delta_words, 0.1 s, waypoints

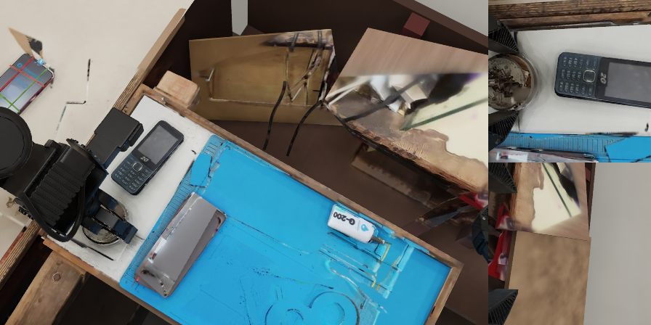R 404 772 146, 29 59 75, 93 0 -36, 108. L -217 865 157, 0 100 0, 86 0 -51, 73. Camera 878, 0 96 28, 100 0 0

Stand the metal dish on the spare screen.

L right 13 up 30 near 3 tipaway 0 close 41
